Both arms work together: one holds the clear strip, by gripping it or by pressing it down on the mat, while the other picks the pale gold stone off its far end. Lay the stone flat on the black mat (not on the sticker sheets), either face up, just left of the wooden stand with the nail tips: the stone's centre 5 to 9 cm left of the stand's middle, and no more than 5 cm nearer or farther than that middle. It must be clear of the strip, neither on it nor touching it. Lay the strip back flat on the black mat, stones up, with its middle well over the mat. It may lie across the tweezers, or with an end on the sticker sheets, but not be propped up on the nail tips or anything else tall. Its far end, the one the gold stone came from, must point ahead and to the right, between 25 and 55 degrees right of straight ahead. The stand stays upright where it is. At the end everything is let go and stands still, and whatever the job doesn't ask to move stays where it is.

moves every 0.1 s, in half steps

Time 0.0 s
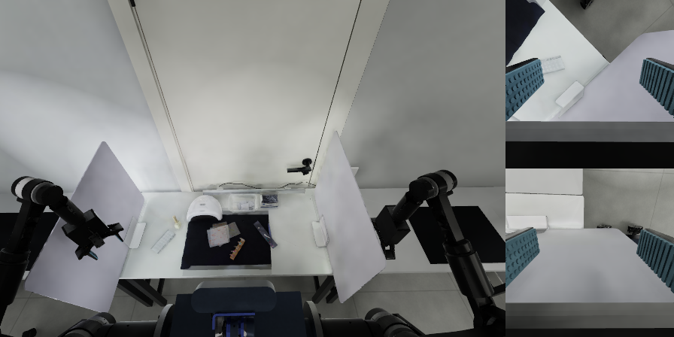C547 R619717355500600497505497400087 L372717348500600500431500428087

R503490505503498500500 L502488504503500500460
R503480513 L503478503503500500460
R508458522508494499500 L505448509508504499460
R513438531511490499500 L507422516514504499460
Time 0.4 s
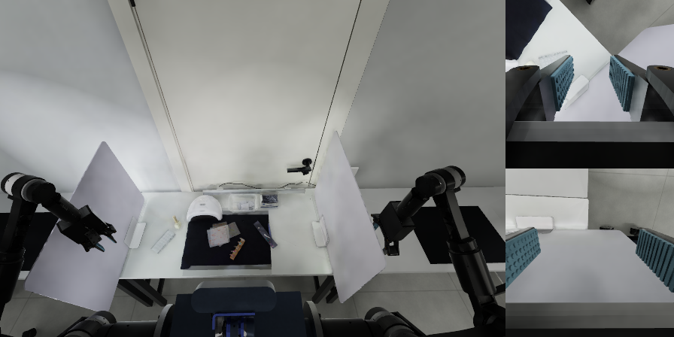C547 R621710358501600501507500400085 L372708351500600506430504429029

R513426538514490499500 L507394523520506501464
R512420543516490500500 L503374528524508502478
R510418542516490500500 L495366525528506500500
R506418541515488497500 L488364521531506500500
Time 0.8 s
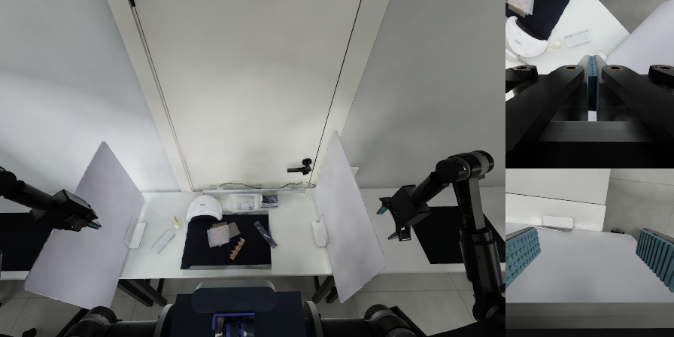C547 R624693366501599511515511402085 L372681357501596527426518435000

R499416540517486495500 L472364516532504498500
R496416540515486494500 L460368511531504497500
R486418540512486494500 L426398502529506490500
R479418539512484494500 L397426494525508485500
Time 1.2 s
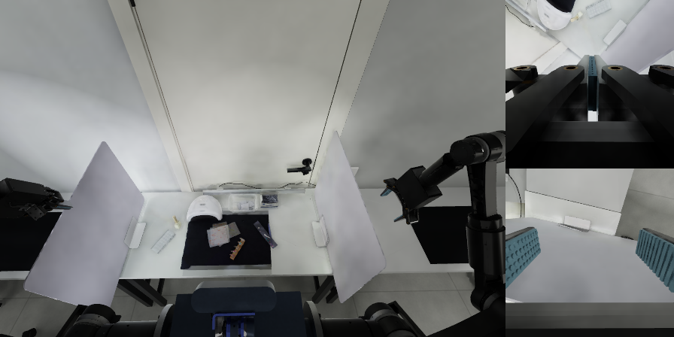C547 R623675374502598521525520405085 L359655359507587548423535447000

R467422538512480492500 L378480486518508478500
R455426536510478490500 L371524478512508476500
R440440533506474489500 L378556473507506475500
R428450529502472488500 L387576471505504478500
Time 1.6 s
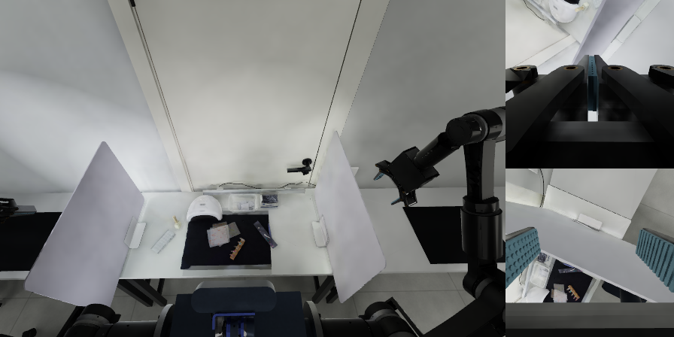C547 R614661381505596526543522412085 L332660354523580556426552456000

R419466527499472486500 L396590467504504480500
R413480525496472486500 L404598463502504481500
R410496522493472487500 L412604460501502483500
R408508521493472487500 L420608456500500484500
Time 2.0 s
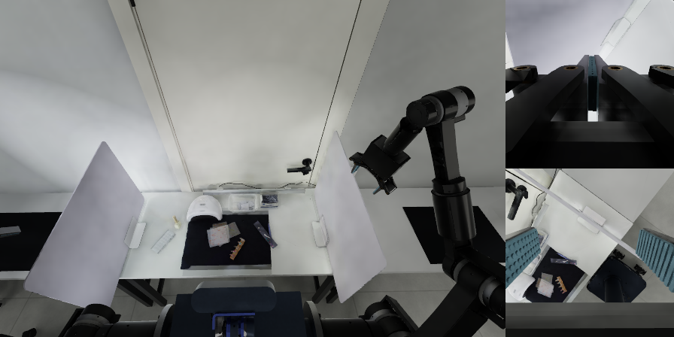C547 R596657386509597524561514422085 L311681347534575557431561461000

R410520519492472488500 L429612451499502486500
R411528518492474488500 L436614448499502486500
R415538519489474488500 L448618443497502487500
R418544519489474488500 L458620438496504489500
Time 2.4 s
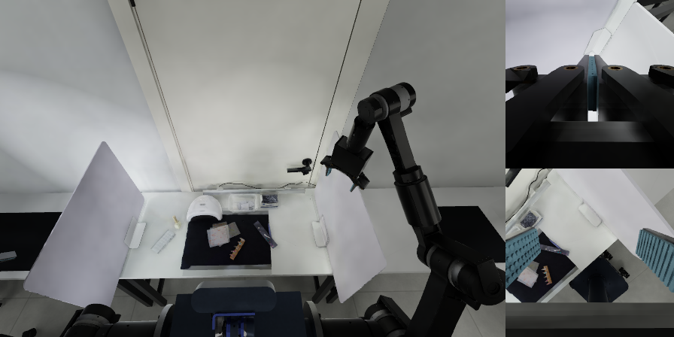C547 R580662389513597519575503433085 L298703337540573556435565462000

R422552520489476488500 L474622433494506488500
R426558518489478491500 L488624429491506485500
R429564517489478491500 L509620425492508481500
R435566517489478491500 L526616423494510479500
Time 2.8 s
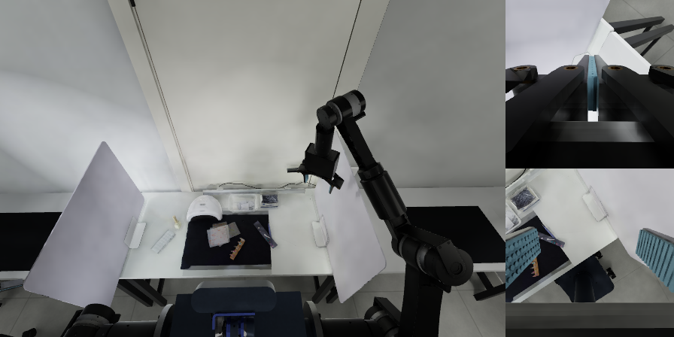C547 R563676393517598512585491449085 L295732320552570550439571464000

R438570517488478493500 L546608421495512478500
R441574516489478494500 L561602421495514475500
R445578514489480494500 L579594425495516471500
R447578514489478494500 L591584429496516466500
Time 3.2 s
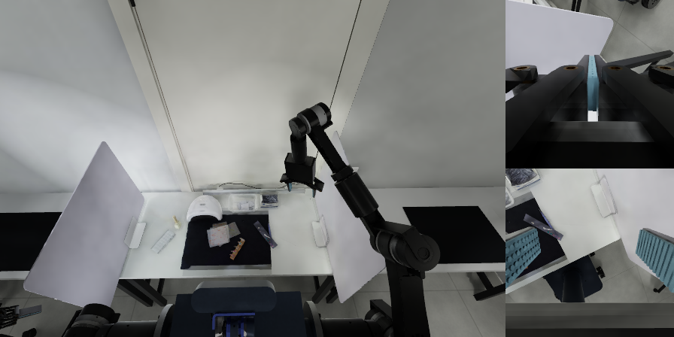C547 R552691396521598507592483464086 L310754303570559540450581469000

R449580513491478495500 L601576435501514464500
R451582509490478497500 L609566439500512462500
R454582509490476500500 L618562449501510460500
R456584510491476498500 L624556459503510458500
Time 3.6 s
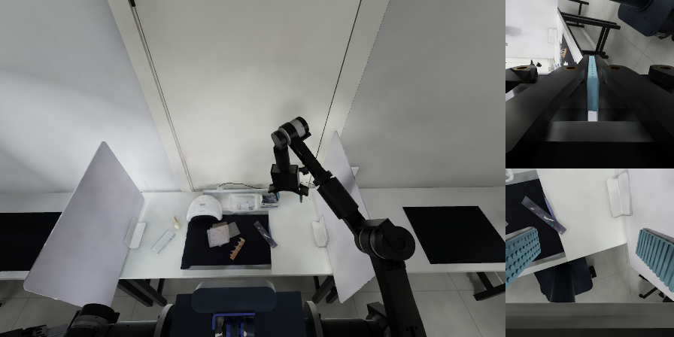C547 R542709399522598503596479481086 L334769291587536533471592475000

R457584509490476500500 L629552471504508460500
R455584508490474502500 L632548483503504461500
R457584509492474504500 L633540497503502464500
R460586509492472504500 L633538507504502467500
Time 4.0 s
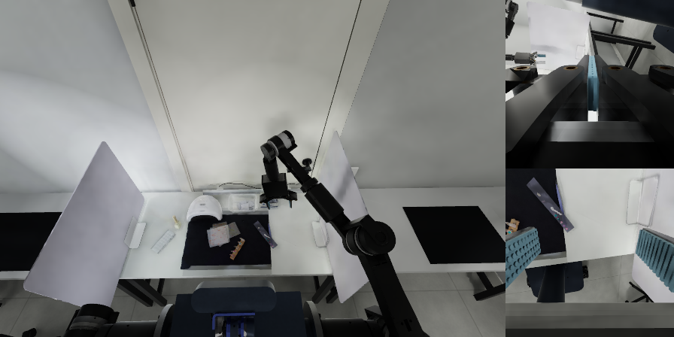C547 R535724401520598500598480498086 L359778289594512531494598479000

R462586508493470505500 L633534517501502470500
R462586508493470505500 L635530524499502473500
R464586509494470508500 L635522530498502477500
R466586511495470509500 L636518533498502480500
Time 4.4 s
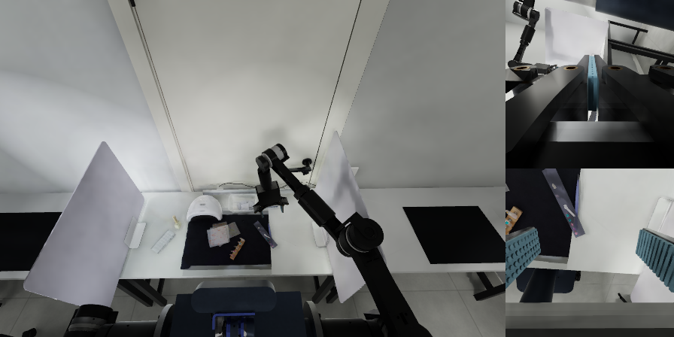C547 R527745403516599500596485524086 L392786295595492529514597480000

R468586510495468509500 L633514536498502483500
R470588512495468509500 L635510537497502485500
R473588511497468510500 L635506540496502486500
R477588512497468510500 L634504541494502488500
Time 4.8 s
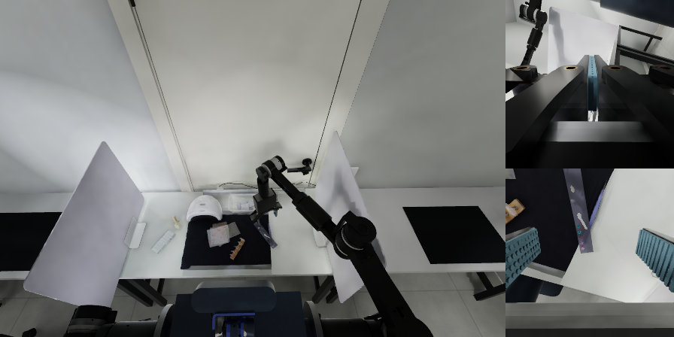C547 R521763406509600499588492548086 L421789304595483527523595478000

R480582509497470510500 L632500543493502489500
R482578509500472510500 L634498541493502492500
R489556507499480507500 L634500541492502494500
R493534502499488504500 L634498541491502495500
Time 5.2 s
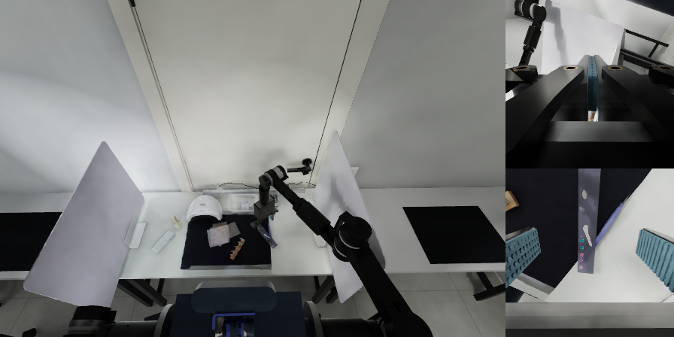C547 R520777408504600499578498562086 L450789313595480526527593473000

R492516501500494503500 L637496541491502498500
R494504501 L635496540490504500500
R494500501 L635494537489506501500
R494500501 L636490535489508501500
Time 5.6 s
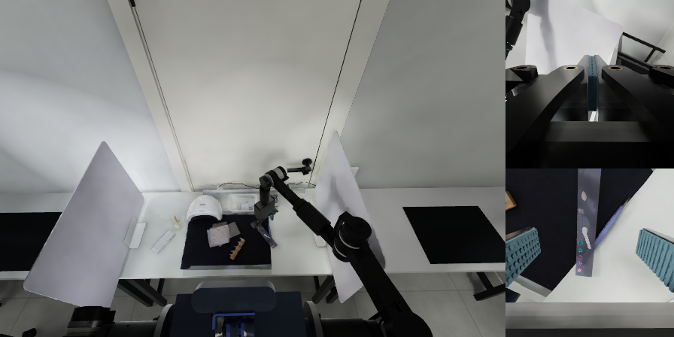C547 R520778408503600499578498563086 L480789322596483524524591466000

R493500499 L637486531490510502500
R493500499 L639482528489512504500
L638474527491518508500
L636468523492522509500
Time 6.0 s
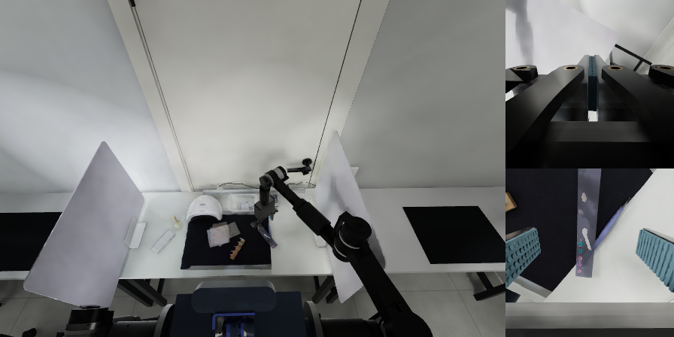C547 R519778408503600499578498563086 L506786328598489515516589458000

L629460522499524514500
L624452525504530521500
L596452531509528528500
L570458534516526531500
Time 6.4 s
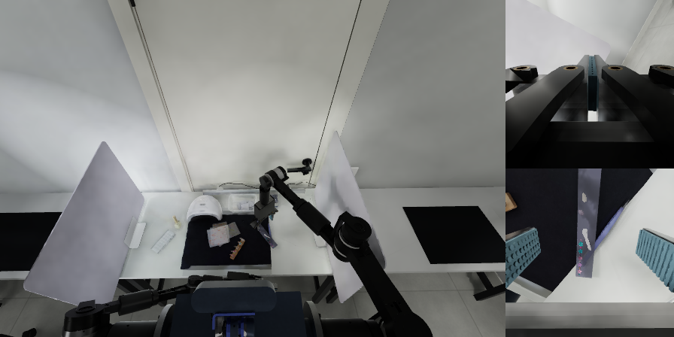C547 R519778408503600499578498563086 L533777334599509492488590459000

L544468541519522534500
L528474545522516536500
L514480553522510536500
L503484557524506537500
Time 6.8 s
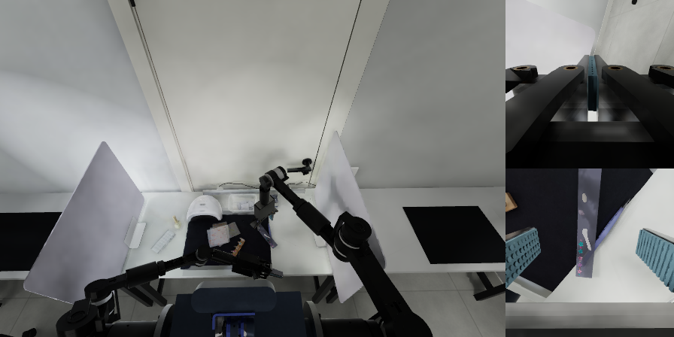C547 R519778408503600499578498563086 L537773347591539487459587474000

L492486563525500539500
L487486567525496539500
L479490568524490540500
L475494570526486541500
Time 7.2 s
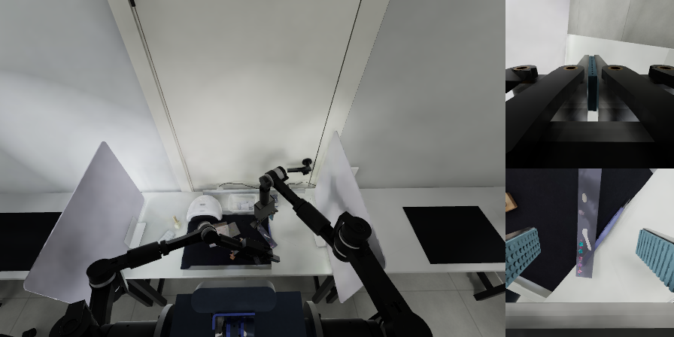C547 R519778408503600499578498563086 L534770363575566502435575484000

L466502573526480541500
L460510575526474541500
L454518576528466538500
L450522575528462535500
